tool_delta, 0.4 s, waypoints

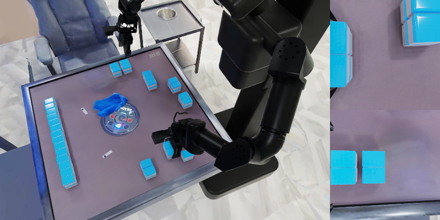R -240 973 1088, -23 97 -11, -42 0 91, 92. L 27 1092 525, -24 97 -9, -35 0 94, 77. Camera 1116, 0 82 57, 100 0 0

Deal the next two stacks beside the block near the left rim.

R500500500500500500499 L503501497501501500479
